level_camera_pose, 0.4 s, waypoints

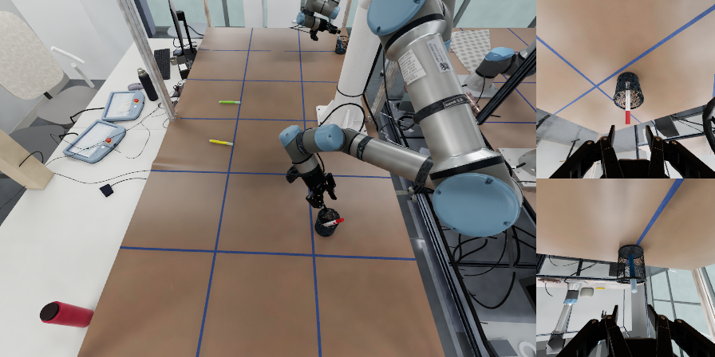R 486 826 1884, 92 34 21, -22 0 98, 60. L 217 799 450, 51 77 -39, 61 0 79, 60. Camera 989, -1 81 58, 100 1 0
R622706721592534521478500598060 L554700362551577461561500579060

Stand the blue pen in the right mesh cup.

R621705721592534521478500598060 L554700363551577461561500579060
